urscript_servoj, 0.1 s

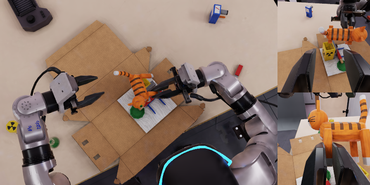R joints -27 -41 9 -3 44 13 67, 262 -42 140, 8 100 -1, 99 -9 -6, 11. L joints -72 59 -38 29 -51 14 -82, 325 89 198, 1 -94 -34, -100 -2 2, 38. Camera 123 67 918, 20 -9 -98, -41 -91 0
servoj([-0.4689, -0.7100, 0.1611, -0.0484, 0.7635, 0.2259, 1.1722]) # right
rq_move(222) # right
servoj([-1.2567, 1.0351, -0.6683, 0.5139, -0.8944, 0.2379, -1.4294]) # left
rq_move(136) # left

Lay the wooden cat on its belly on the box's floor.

servoj([-0.4987, -0.6703, 0.1947, -0.0020, 0.7256, 0.1652, 1.2095]) # right
rq_move(255) # right
servoj([-1.2520, 1.0426, -0.6652, 0.4996, -0.8993, 0.2415, -1.4165]) # left
rq_move(138) # left
